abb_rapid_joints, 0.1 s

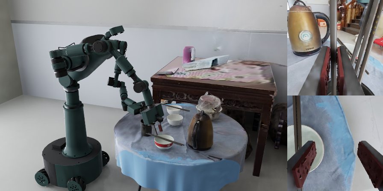R joints 57 89 85 57 1 24 14, 606 -350 158, 34 -9 -94, -27 -96 0, 45. L joints -133 -118 145 -58 117 31 -103, 478 -130 155, 86 -50 -8, -50 -87 1, 6. Camera 1004 -1677 880, -32 88 -34, 94 34 0
T_ROB_R: MoveAbsJ [57.3,89.0,84.6,56.9,0.7,24.4,14.0], vmax, fine, tool0;
T_ROB_R: g_MoveTo 45.3;
T_ROB_L: MoveAbsJ [-133.0,-118.0,144.9,-57.7,116.6,31.2,-102.5], vmax, fine, tool0;
T_ROB_L: g_MoveTo 5.9;

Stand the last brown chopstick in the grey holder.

T_ROB_R: MoveAbsJ [57.2,89.4,84.4,56.9,0.5,24.3,14.0], vmax, fine, tool0;
T_ROB_R: g_MoveTo 45.4;
T_ROB_L: g_MoveTo 0.0;
